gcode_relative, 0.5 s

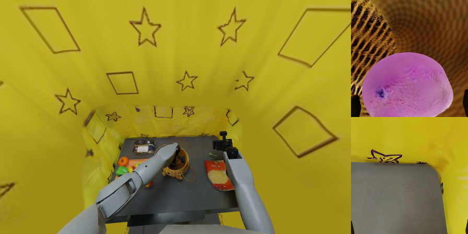R 588 -290 254, 78 -7 -63, 1 -99 12, 89. L 494 97 65, -11 16 -98, -98 12 13, 82. Base. Camera 158 61 985, 69 0 -73, 0 -100 0

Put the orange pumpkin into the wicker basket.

T1 G91 G1 X0.0 Y0.0 Z0.0 A0.0 B0.0 C0.0 S88.8
T2 G91 G1 X2.4 Y-3.3 Z2.2 A-0.2 B-0.2 C-0.2 S83.6
